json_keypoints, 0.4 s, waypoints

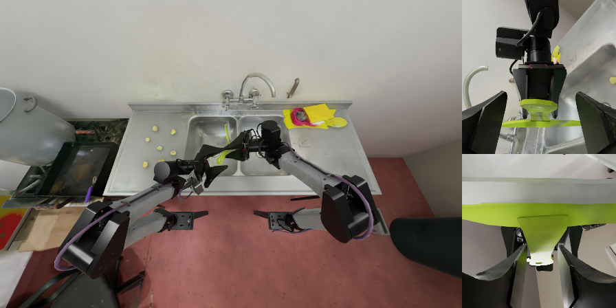R 277 15 379, 4 98 -20, -52 -15 -84, 36. L 234 31 402, 0 -99 16, -53 -14 -84, 81. Camera 62 -2 883, 38 0 -93, 0 -100 0
{"right": {"points": [272.8, -102.7, 402.8, 291.7, 19.0, 402.3, 263.0, 10.6, 355.3]}, "left": {"points": [233.7, 149.0, 382.3, 206.9, 23.6, 359.6, 260.4, 37.7, 444.5]}}

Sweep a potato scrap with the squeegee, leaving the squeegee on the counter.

{"right": {"points": [272.6, -102.7, 402.7, 282.2, 16.3, 387.1, 271.9, 13.3, 370.2]}, "left": {"points": [234.4, 148.7, 383.7, 214.8, 25.2, 372.7, 253.6, 35.6, 434.7]}}
